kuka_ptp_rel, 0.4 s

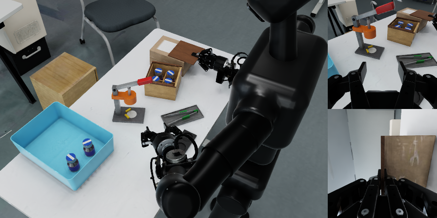R joints -8 -15 78 64 121 -5 -37, 420 -374 98, 100 2 0, 0 0 -100, 6. L joints -44 69 3 -124 -63 -17 -13, 314 160 180, 64 -63 -43, -70 -71 0, 61. Camera -55 756 1068, 33 -58 -75, -86 -50 1

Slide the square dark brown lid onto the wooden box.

R: PTP_REL {A1 -9.40, A2 -1.69, A3 1.51, A4 10.40, A5 0.53, A6 1.38, A7 0.61}
R: GRIP(0.0)
L: GRIP(61.5)
